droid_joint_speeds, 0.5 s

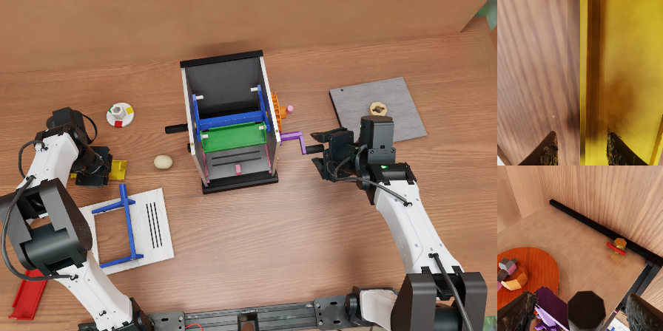R joints -4 82 51 -21 -31 84, 365 -189 156, 55 47 -68, -76 -5 -65, 54. L joints 15 123 87 -53 -1 -68, 388 354 22, 1 1 -100, 99 -13 1, 32. Camera 54 -9 947, 34 -2 -94, -9 -100 -1

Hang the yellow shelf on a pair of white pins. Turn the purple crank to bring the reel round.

[0.00, 0.00, 0.00, 0.00, 0.00, 0.00, 0.41, 0.00, 0.00, 0.00, 0.00, 0.00, 0.00, 0.64]
